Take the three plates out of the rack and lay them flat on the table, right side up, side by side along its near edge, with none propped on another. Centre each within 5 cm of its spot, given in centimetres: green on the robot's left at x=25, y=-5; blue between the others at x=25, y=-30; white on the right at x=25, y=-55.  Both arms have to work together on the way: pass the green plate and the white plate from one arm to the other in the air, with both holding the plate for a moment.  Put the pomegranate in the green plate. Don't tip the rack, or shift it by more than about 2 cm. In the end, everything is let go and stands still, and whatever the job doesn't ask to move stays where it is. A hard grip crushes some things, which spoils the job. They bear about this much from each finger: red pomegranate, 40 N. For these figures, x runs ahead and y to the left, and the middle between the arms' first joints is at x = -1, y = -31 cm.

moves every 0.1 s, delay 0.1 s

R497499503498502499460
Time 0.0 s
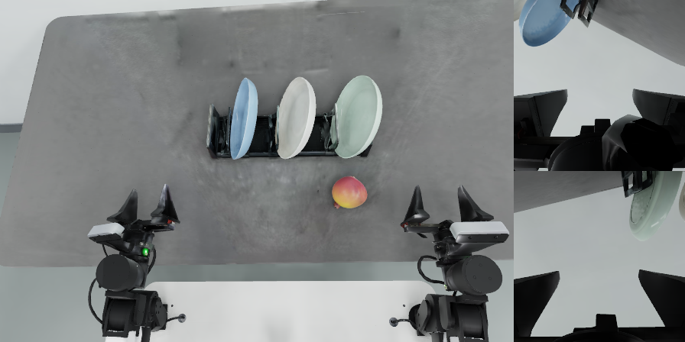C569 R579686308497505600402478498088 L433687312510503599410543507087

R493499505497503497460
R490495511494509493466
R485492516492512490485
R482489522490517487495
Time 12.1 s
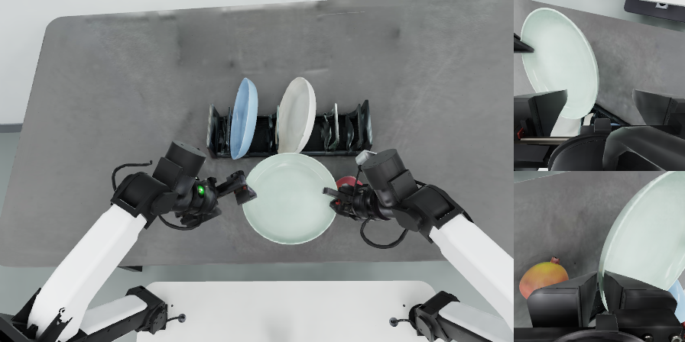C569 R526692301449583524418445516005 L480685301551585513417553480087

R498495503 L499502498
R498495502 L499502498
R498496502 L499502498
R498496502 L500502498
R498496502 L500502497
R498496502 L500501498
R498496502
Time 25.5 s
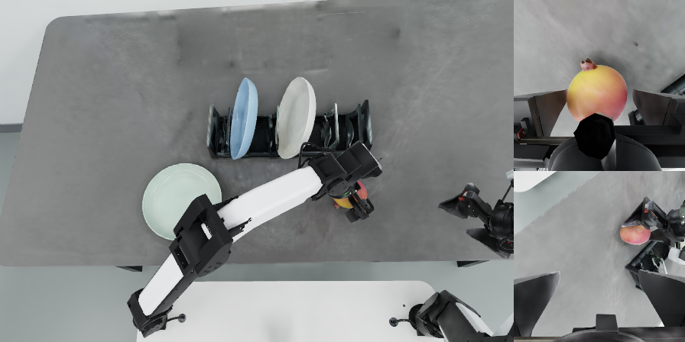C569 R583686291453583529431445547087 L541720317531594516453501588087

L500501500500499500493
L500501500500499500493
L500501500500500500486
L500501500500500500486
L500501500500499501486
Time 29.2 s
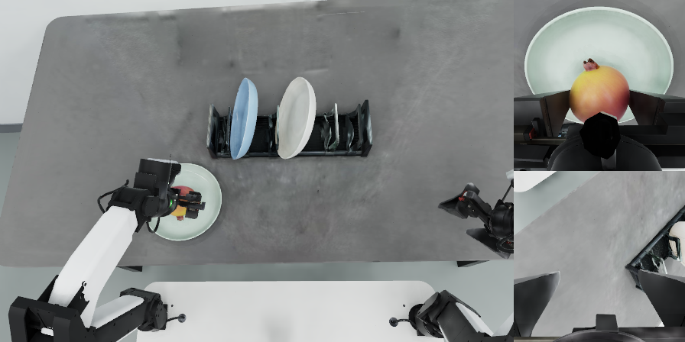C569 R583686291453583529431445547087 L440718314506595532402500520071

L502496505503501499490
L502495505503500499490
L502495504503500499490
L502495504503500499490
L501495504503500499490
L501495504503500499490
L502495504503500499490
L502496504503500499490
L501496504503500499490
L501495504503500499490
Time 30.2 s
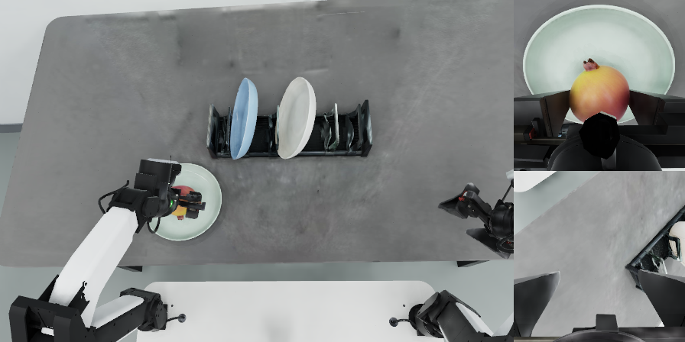C569 R583686291453583529431445547087 L440718314506594532402499520071

L502495504503500499490
L502495504
L501495504
L501495504
L502495504
L502495504
L502495504
L501495504
L501495504
L501497503
L501497503
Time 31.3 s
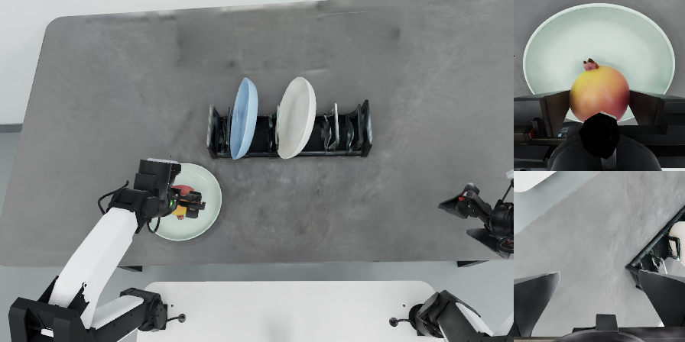C569 R583686291453583529431445547087 L440718314506594533402499520071

L501497503
L501497503
L501497503
L501497503502500499518
L501497502501500499518
R499499500 L501491499501500499511
R499499500500501501500 L499487494
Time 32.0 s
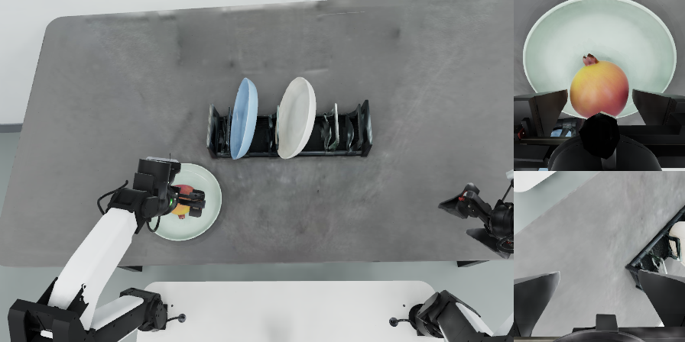C569 R583686291453583529431445547087 L441716316507593536402500520087

L501478490499502499500
L504471489500504498500
L515466496504509493500
L524466503508514489500
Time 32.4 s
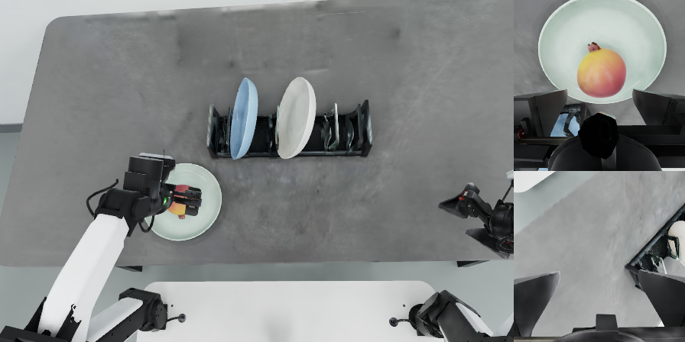C569 R582686291453583530432444547087 L442706315511591539403502523087

L537470515513521484500
L545473525516525481500
L550473531519527480500
L550473533520527480500
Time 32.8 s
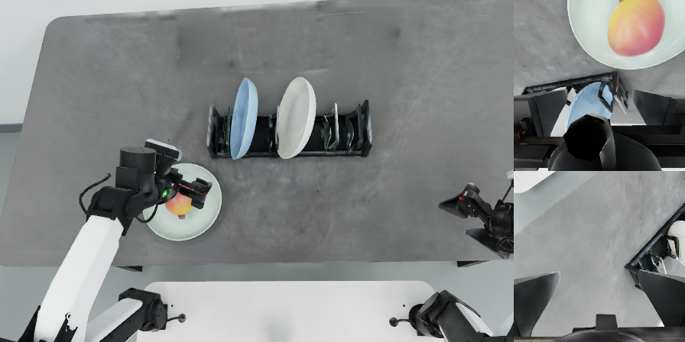C569 R582686291453583530432444547087 L458694323545576548416517552087

L549480531518523482500
L548487529515520485500
L541499525510513490500
L535507522506508494500
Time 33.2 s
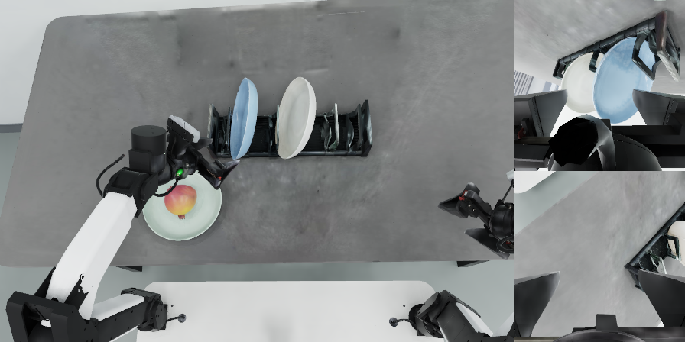C569 R582686291453583530432444547087 L473689334568557546434521572087

L526510516503503497500
L520510512
L511507508
L506506505
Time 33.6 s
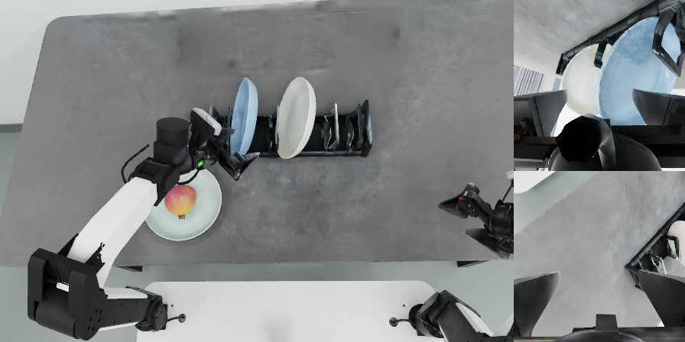C569 R582686291453583530432444547087 L484694339573553544439520576087

L503503502
L501502501
hold
L499502500
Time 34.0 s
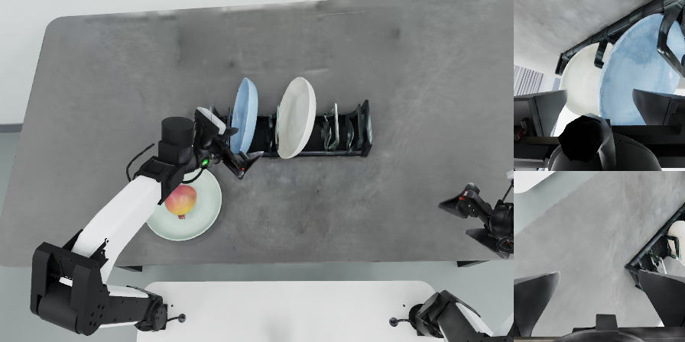C569 R582686291453583530432444547087 L485694340572552545438520576087

L499503500
L500503500
L500503500
L500502500
L500502500
L499503500
L499503499
L500503499
L500503499
L500503499
L500503499
L499503499
L499503499
L500503499
L500503499
L499503499
L499503499
L499503499
L500502499
L500502499
L500502499
L499502500499500500460
L499502500499500500460
L500502499499500500460
L501501499499500500460
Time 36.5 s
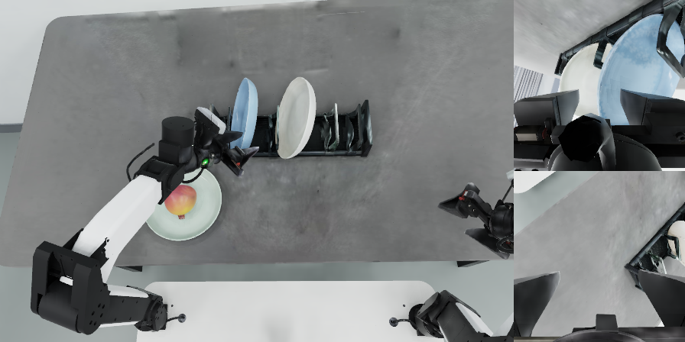C569 R582686291453583530432444547087 L485694340572553545438520576048

L500501499499500500460
L500501499499500500476
L499501500500500501495
hold
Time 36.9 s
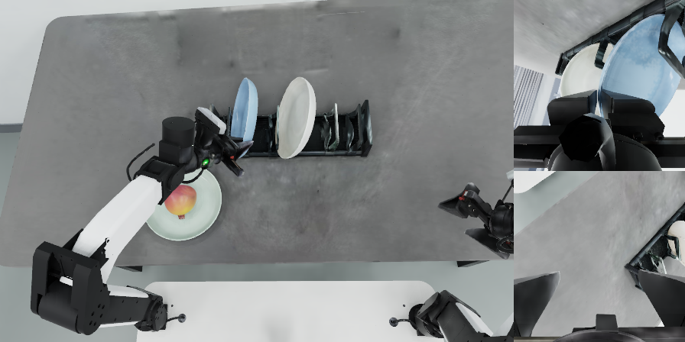C569 R582686291453583530432444547087 L485694340573553544439521576005

hold
R499499500 L501498499
R499499500500501501500 L502495499
L505482500
L508470500
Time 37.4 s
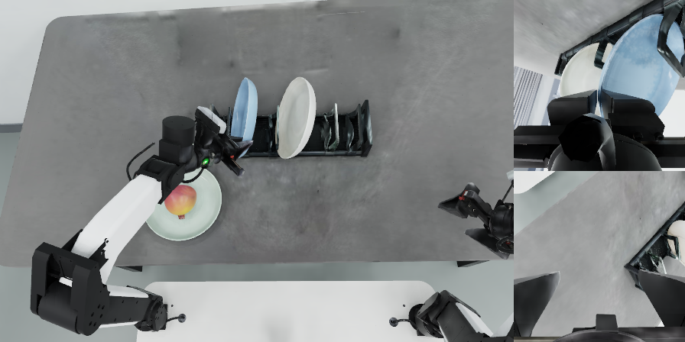C569 R582686291452583530432444548087 L485693340572554544438520576005

L513455499
L515446499
L514454488502504503496
L511466477504506507496
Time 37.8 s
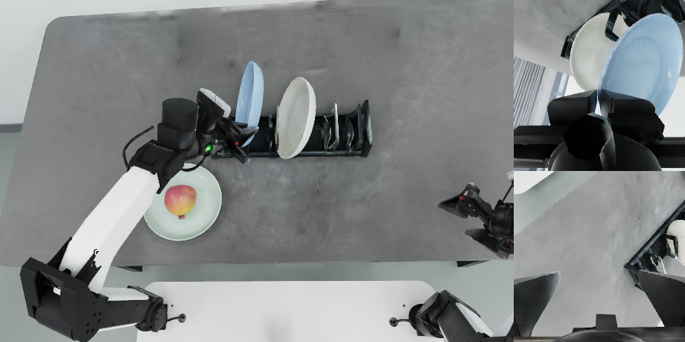C569 R582686291452582530433443548087 L490676340572553545439519577005

L506487458508513515496
L501500446512517520496
L496513436516521525496
L493520432518524527496
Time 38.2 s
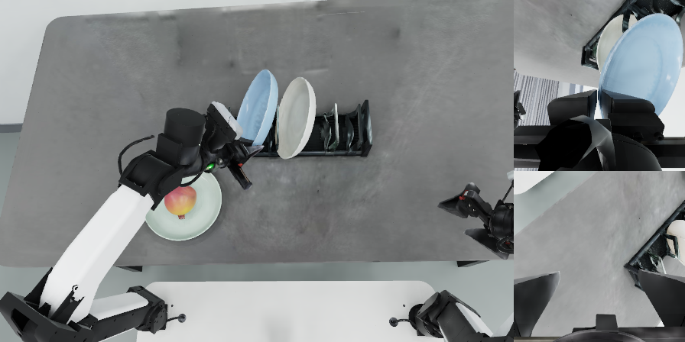C569 R582686291452582530433443548087 L492671319567563538454495589005

L491524436518525528496
L491526442519525528496
L493534452519524528496
L495538461519524527496
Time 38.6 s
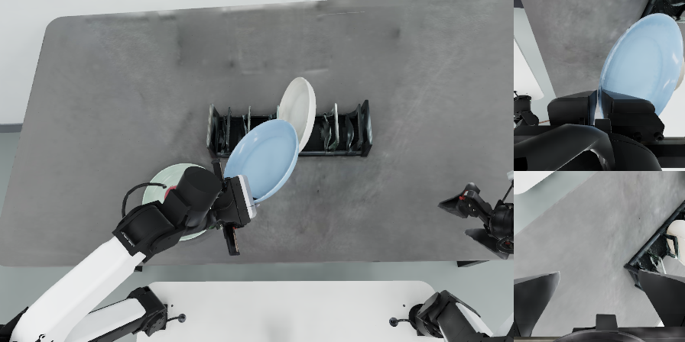C569 R582686291452582530433443548087 L489680297556575534488467594005

L498543473519523527496
L500546480519522525496
L502547492516519521496
L502546500514516517496
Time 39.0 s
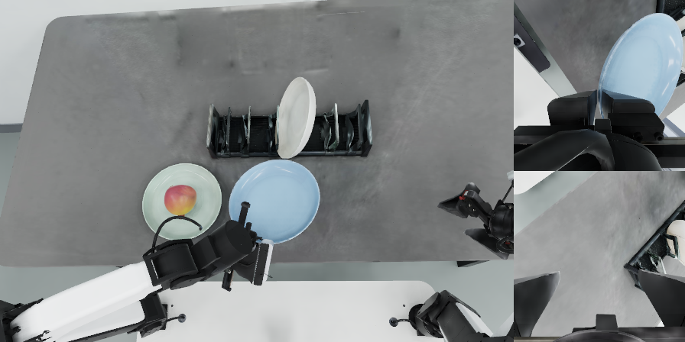C569 R582686291452582530433443548087 L488699285539585536532451581005

L502543509510511510496
L502540515507507506496
L504532518505504502496
L505525518504503500496
